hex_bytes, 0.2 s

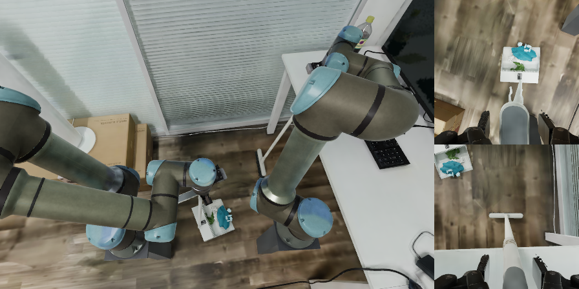R 438 813 741, -11 99 2, -9 -3 100, 50. L -64 890 292, -7 99 14, 41 15 -90, 56. Camera 1670, 0 87 50, 100 0 0

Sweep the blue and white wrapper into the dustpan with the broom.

805802804800800800E108007F68067F5804803CF1
